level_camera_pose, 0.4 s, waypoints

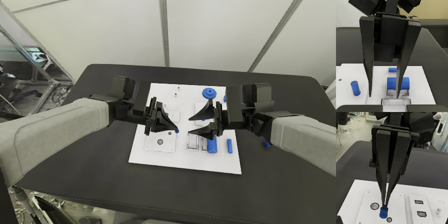R 62 420 214, -97 21 11, 8 -12 99, 42. L 1 420 207, 97 24 -11, -11 -1 -99, 1. Camera 515, -4 84 54, 100 4 0
R516605303403521511508488599042 L500605302597524489489499401001

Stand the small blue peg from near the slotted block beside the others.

R509610301404524511512500599041 L500605302597524489489499401000
